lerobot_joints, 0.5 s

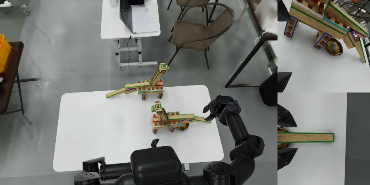R joints -37 -49 40 -59 -158 6 -72, 455 -440 142, 0 17 -99, -100 -2 0, 47. L joints -25 19 -90 -104 22 51 43, 284 -117 107, 66 -38 -65, -75 -40 -53, 102. Camera 7 38 1464, 45 -2 -89, -7 -100 -1
{"right_j1.pos": -36.6, "right_j2.pos": -49.5, "right_j3.pos": 40.4, "right_j4.pos": -59.0, "right_j5.pos": -158.5, "right_j6.pos": 6.1, "right_j7.pos": -71.6, "right_grip.pos": 45, "left_j1.pos": -24.9, "left_j2.pos": 18.7, "left_j3.pos": -90.4, "left_j4.pos": -103.8, "left_j5.pos": 22.1, "left_j6.pos": 51.4, "left_j7.pos": 42.5, "left_grip.pos": 99}

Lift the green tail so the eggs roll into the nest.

{"right_j1.pos": -37.3, "right_j2.pos": -49.1, "right_j3.pos": 40.9, "right_j4.pos": -57.3, "right_j5.pos": -158.5, "right_j6.pos": 7.5, "right_j7.pos": -71.6, "right_grip.pos": 46, "left_j1.pos": -24.9, "left_j2.pos": 18.7, "left_j3.pos": -90.4, "left_j4.pos": -103.8, "left_j5.pos": 22.1, "left_j6.pos": 51.4, "left_j7.pos": 42.5, "left_grip.pos": 98}
